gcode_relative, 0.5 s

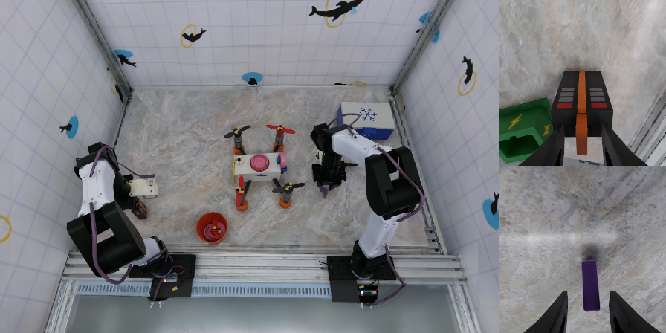R 258 -220 41, -18 -5 -98, 1 -100 5, 29. L 176 408 96, -1 2 -100, -96 -27 0, 27. Camera -172 14 950, 49 2 -87, 1 -100 -2

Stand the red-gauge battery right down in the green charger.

T1 G91 G1 X0.2 Y0.1 Z1.7 A-0.1 B0.1 C0.2 S30.2
T2 G91 G1 X0.0 Y0.0 Z0.0 A0.0 B0.0 C0.0 S27.5
